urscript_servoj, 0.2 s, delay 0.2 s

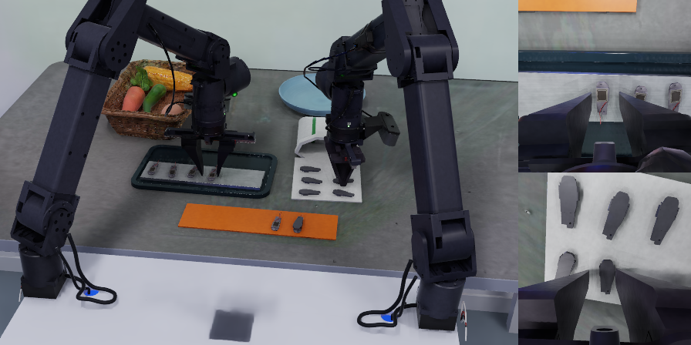R joints 22 125 88 -55 3 100, 365 -149 17, -3 0 -100, 97 22 -2, 26. L joints -31 121 89 -57 -1 -29, 344 102 27, -2 1 -100, 2 100 1, 26. Camera -820 -138 761, 84 11 -53, 12 -99 0
servoj([0.3843, 2.1787, 1.5316, -0.9564, 0.0572, 1.7465]) # right
rq_move(181) # right
servoj([-0.5334, 2.1083, 1.5583, -0.9965, -0.0113, -0.5096]) # left
rq_move(180) # left

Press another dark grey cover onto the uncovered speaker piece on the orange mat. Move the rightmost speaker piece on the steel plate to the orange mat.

servoj([0.3831, 2.1844, 1.5249, -0.9342, 0.0587, 1.7448]) # right
rq_move(204) # right
servoj([-0.5345, 2.1113, 1.5474, -0.9836, -0.0111, -0.5106]) # left
rq_move(190) # left
